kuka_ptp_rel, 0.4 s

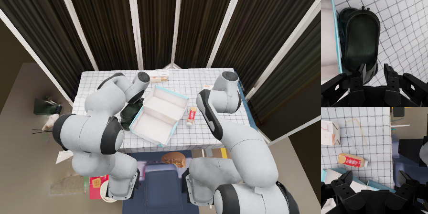R joints 1 -41 -1 -153 0 112 44, 326 -248 300, -2 2 -100, -100 -2 2, 85. L joints -13 -11 4 -148 33 137 125, 447 241 189, 13 34 -93, 37 86 36, 36. Camera -158 24 1177, 50 1 -87, 6 -100 2

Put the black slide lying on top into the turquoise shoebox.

L: PTP_REL {A1 -0.06, A2 1.45, A3 0.39, A4 0.02, A5 2.82, A6 2.45, A7 5.48}
L: GRIP(36.3)
